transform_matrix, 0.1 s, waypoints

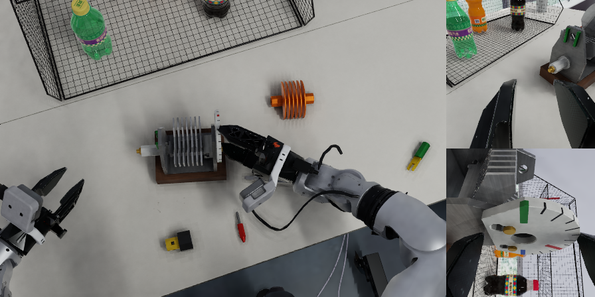R 364 -28 116, 57 82 -1, 0 1 100, 77. L 336 221 126, 72 -67 -20, -68 -73 -1, 31. Camera 87 22 917, 31 -5 -95, -17 -99 0
right matrix: -0.819 -0.005 0.573 0.364 0.573 0.010 0.819 -0.028 -0.009 1.000 -0.005 0.116; gripper: 0.077
left matrix: 0.138 -0.683 0.718 0.336 -0.141 -0.731 -0.668 0.221 0.980 -0.009 -0.197 0.126; gripper: 0.031

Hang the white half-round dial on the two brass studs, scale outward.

right matrix: -0.827 -0.005 0.562 0.359 0.562 0.008 0.827 -0.035 -0.009 1.000 -0.004 0.119; gripper: 0.075
left matrix: 0.143 -0.679 0.720 0.336 -0.133 -0.734 -0.666 0.221 0.981 0.000 -0.195 0.126
